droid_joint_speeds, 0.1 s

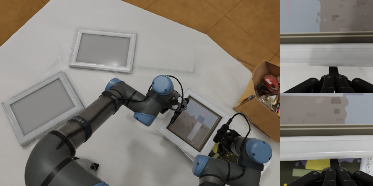R joints -89 -69 -143 -48 97 -68, 331 -348 115, 19 11 -98, 92 -36 13, 0. L joints -108 -98 -117 -48 79 92, 431 -79 113, 6 -21 -98, -92 36 -13, 1. Camera 125 -14 1148, 30 9 -95, 28 -96 0

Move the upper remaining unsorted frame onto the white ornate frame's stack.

[-0.13, 0.05, -0.04, 0.00, 0.01, -0.07, 1.00, -0.10, -0.02, 0.03, 0.00, 0.01, -0.12, 0.99]
